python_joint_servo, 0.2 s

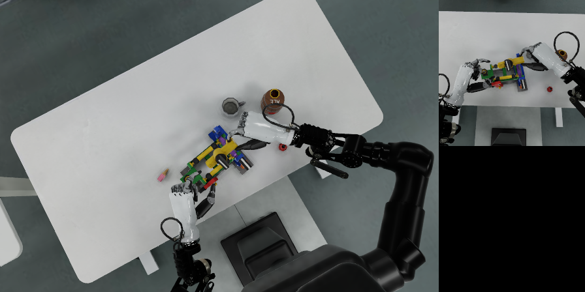R joints 60 -39 9 89 -74 -25 13, 438 -43 242, -17 96 -23, 83 26 49, 24, tips -67 134 179, -67 174 195, -65 125 143, -84 131 131, -103 137 120. L joints -8 27 -51 -120 104 29 19, 383 70 275, 33 -94 -5, 84 27 46, 51, tips 38 105 195, 40 186 209, 45 124 155, 66 127 146, 87 134 139. Camera 343 54 1395, 9 -5 -99, -48 -88 0
right.servo_j([1.048, -0.689, 0.152, 1.552, -1.284, -0.430, 0.224])
right.gripper.move(0.024)
right.move_thumb(-0.067, 0.134, 0.179)
right.move_index(-0.067, 0.174, 0.195)
right.move_middle(-0.065, 0.125, 0.143)
right.move_ring(-0.084, 0.131, 0.131)
right.move_little(-0.103, 0.137, 0.120)
left.servo_j([-0.131, 0.479, -0.899, -2.086, 1.812, 0.511, 0.330])
left.gripper.move(0.051)
left.move_thumb(0.038, 0.105, 0.195)
left.move_index(0.040, 0.186, 0.209)
left.move_middle(0.045, 0.124, 0.155)
left.move_ring(0.066, 0.127, 0.146)
left.move_little(0.087, 0.134, 0.139)

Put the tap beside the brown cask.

right.servo_j([1.077, -0.726, 0.142, 1.549, -1.318, -0.396, 0.230])
right.gripper.move(0.000)
left.servo_j([-0.127, 0.548, -0.938, -2.109, 1.770, 0.469, 0.328])
left.gripper.move(0.057)
